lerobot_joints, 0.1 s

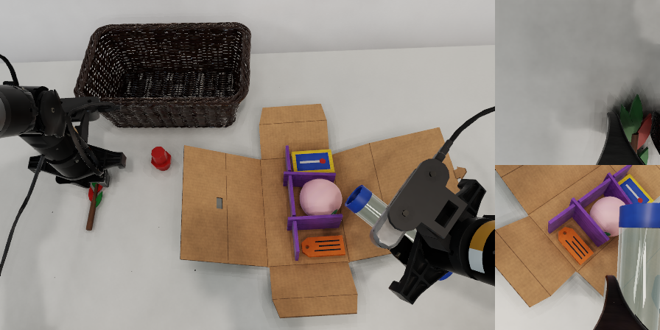R joints 44 58 -22 -10 23 -4, 190 -144 148, 49 34 -80, 75 -64 19, 32. L joints -1 112 -57 3 31 -4, 347 295 13, 10 -1 -99, 1 -100 1, 26. Camera 6 11 625, 50 4 -86, -1 -100 -5
{"right_j1.pos": 43.5, "right_j2.pos": 57.5, "right_j3.pos": -22.4, "right_j4.pos": -9.6, "right_j5.pos": 23.4, "right_j6.pos": -4.3, "right_grip.pos": 32, "left_j1.pos": -0.9, "left_j2.pos": 112.0, "left_j3.pos": -56.8, "left_j4.pos": 3.2, "left_j5.pos": 31.2, "left_j6.pos": -4.0, "left_grip.pos": 26}

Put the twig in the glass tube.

{"right_j1.pos": 43.5, "right_j2.pos": 57.5, "right_j3.pos": -22.4, "right_j4.pos": -9.5, "right_j5.pos": 23.4, "right_j6.pos": -4.3, "right_grip.pos": 21, "left_j1.pos": -0.9, "left_j2.pos": 112.0, "left_j3.pos": -56.8, "left_j4.pos": 3.2, "left_j5.pos": 31.2, "left_j6.pos": -4.0, "left_grip.pos": 22}
